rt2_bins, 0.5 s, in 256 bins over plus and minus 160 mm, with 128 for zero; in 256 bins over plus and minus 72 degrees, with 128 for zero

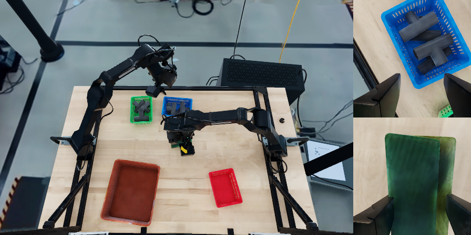R 43 -16 56, 0 12 -99, 99 14 1, 47. L 270 64 159, -15 -34 -93, -86 51 -5, 42. Camera -297 13 1031, 43 0 -90, 1 -100 0

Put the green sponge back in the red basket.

0 73 80 162 128 128 188 142 128 128 128 128 128 128 118
